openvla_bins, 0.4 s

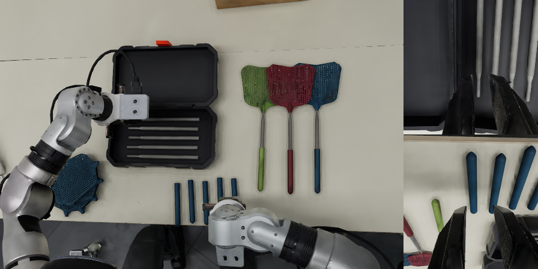R 59 145 786, 12 -1 99, -99 3 12, 25. L -142 -42 864, 50 10 86, -2 99 -11, 15. Camera 864, -17 -22 -96

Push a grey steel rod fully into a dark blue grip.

129 130 133 130 132 120 73 128 128 128 128 128 128 47
